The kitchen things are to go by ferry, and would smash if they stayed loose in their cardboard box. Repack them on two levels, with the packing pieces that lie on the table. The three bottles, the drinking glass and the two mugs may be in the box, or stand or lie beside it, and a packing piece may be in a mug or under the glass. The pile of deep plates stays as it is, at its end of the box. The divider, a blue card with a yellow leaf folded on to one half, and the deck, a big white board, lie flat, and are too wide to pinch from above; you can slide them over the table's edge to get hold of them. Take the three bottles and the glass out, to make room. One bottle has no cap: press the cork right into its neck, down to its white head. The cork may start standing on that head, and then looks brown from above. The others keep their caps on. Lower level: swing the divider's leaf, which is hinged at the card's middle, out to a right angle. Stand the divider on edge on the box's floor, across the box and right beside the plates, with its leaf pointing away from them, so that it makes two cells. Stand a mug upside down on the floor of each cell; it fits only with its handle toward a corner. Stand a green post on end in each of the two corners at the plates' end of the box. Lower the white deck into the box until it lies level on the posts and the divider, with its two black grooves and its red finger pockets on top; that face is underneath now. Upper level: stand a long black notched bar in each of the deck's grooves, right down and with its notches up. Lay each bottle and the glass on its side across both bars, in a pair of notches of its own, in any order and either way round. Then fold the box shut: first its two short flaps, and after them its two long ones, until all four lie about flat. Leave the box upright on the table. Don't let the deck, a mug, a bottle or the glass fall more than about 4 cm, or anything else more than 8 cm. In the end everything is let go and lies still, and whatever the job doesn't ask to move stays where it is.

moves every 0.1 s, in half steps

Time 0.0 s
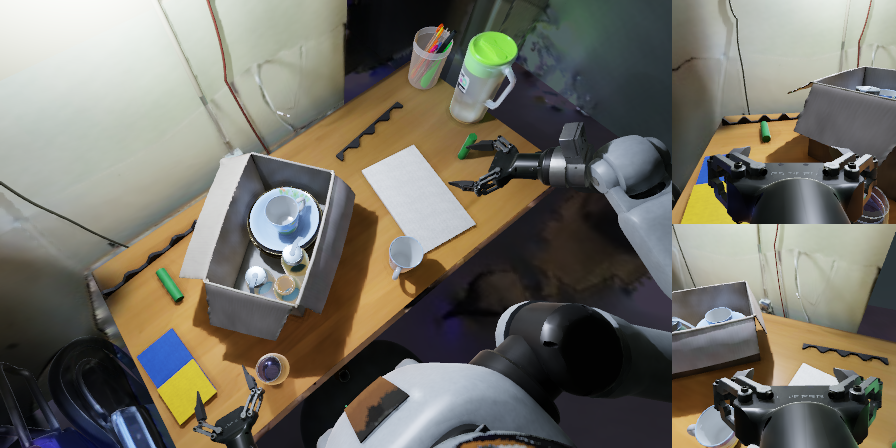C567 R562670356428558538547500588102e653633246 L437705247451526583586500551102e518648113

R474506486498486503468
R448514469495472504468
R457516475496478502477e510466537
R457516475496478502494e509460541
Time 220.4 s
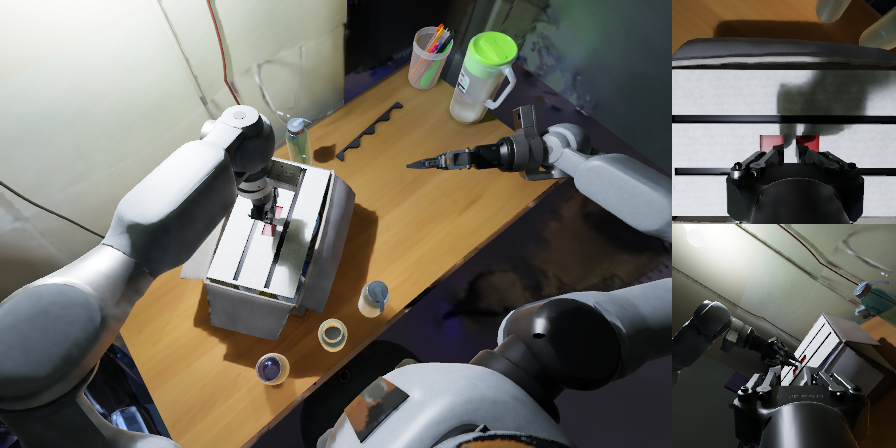C567 R534658348401516495511585552032e653619278 L462691329500600501476501403016e429590250

L502516497
L502516497
L504516498
L502516497
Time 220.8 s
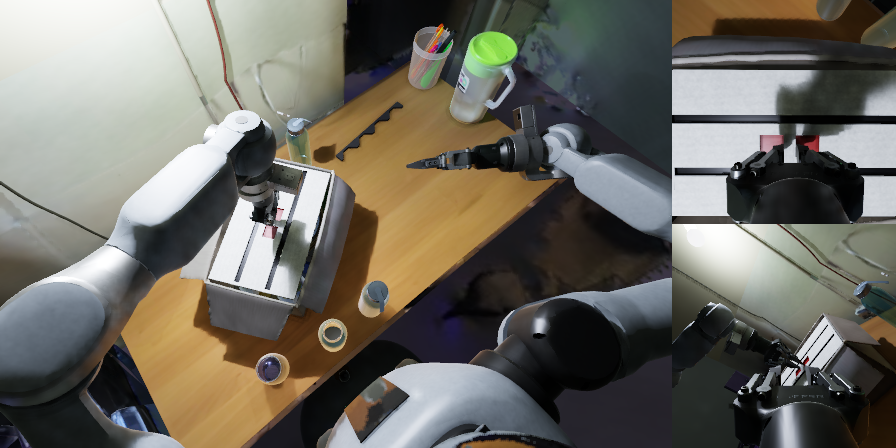C567 R534658348401516495511585552032e653619278 L462694329500600501476501403016e429592251

L502514497
L501516498
L502516497
L502516497
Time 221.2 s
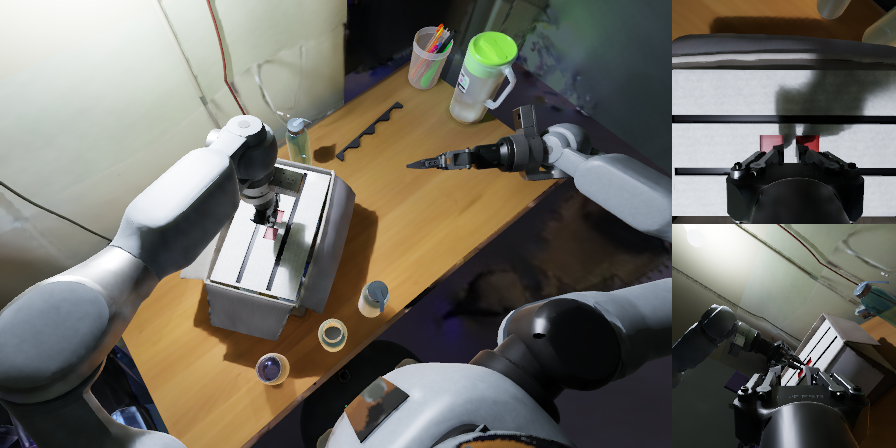C567 R534658348401516495511585552032e653619278 L462697329500600501476501403016e429593251

L501516498
L502516497
L501516498
L501516498
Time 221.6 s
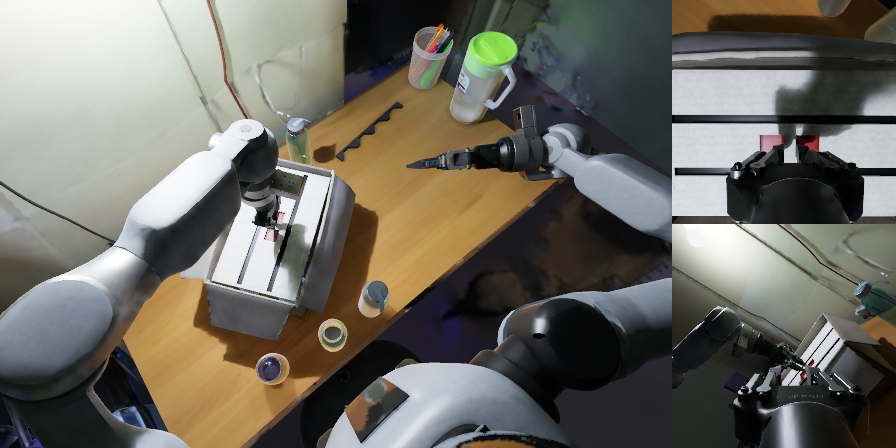C567 R534658348401516495511585552032e653619278 L462699329500600501476501403016e429594251

L501514498
L501514498
L501516498
L501516498
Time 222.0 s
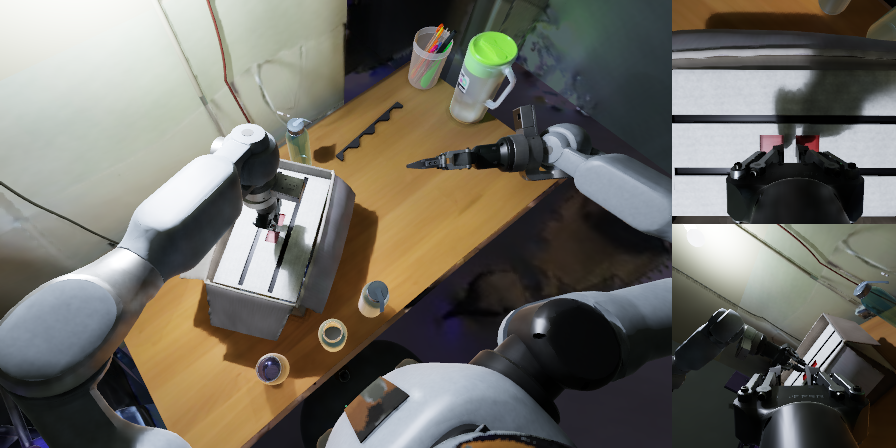C567 R534658348401516495511585552032e653619278 L462701329500600501476501403016e428595252

L501514498
L501516498
L501514498e493522500
L501514498e493522500
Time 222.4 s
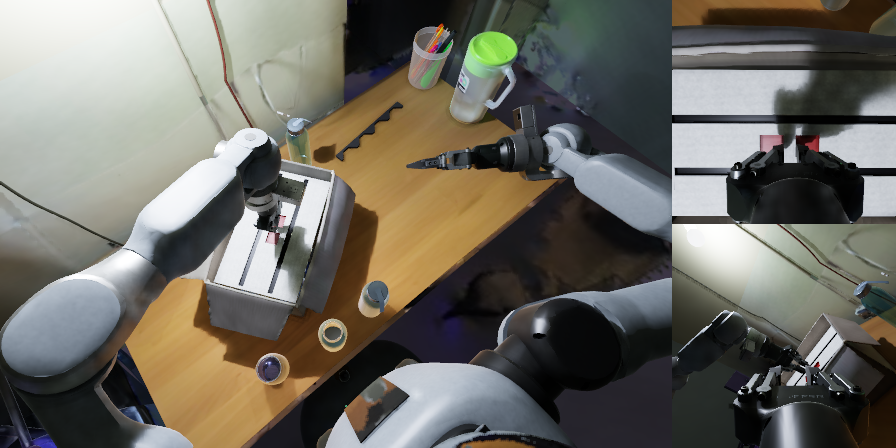C567 R534658348401516495511585552032e653619278 L462705329499600501476500403016e428598252

L504514498
L501512498
L501514498
L501516498
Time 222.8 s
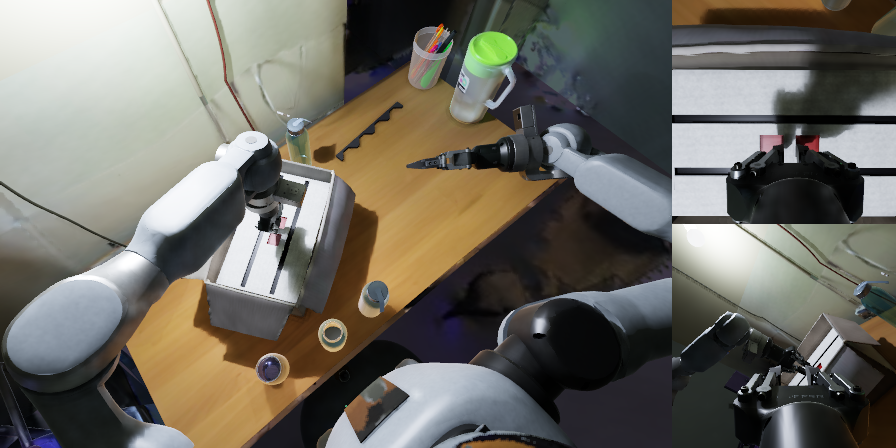C567 R534658348401516495511585552032e653619278 L462707329500600501476500403016e428600253

L499516497
L501514498
L501514498
L501516498e494522501
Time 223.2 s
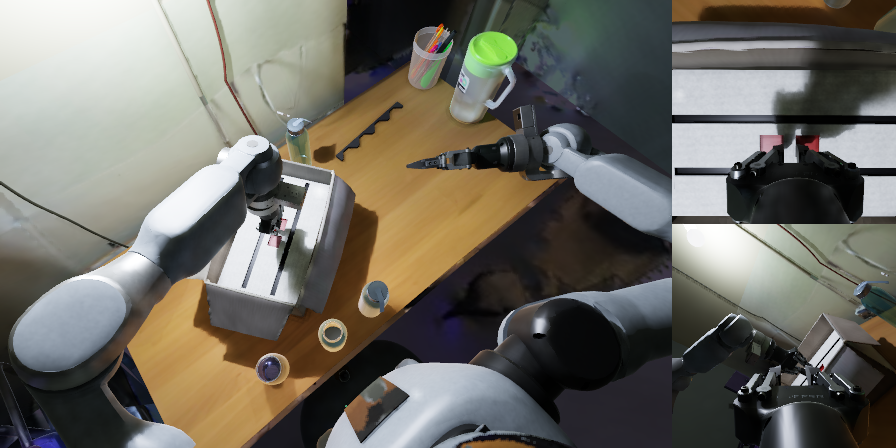C567 R534658348401516495511585552032e653619278 L462709329500600501476500403016e428601253

L501516498e494524501
L504514498
L501510498
L501510498
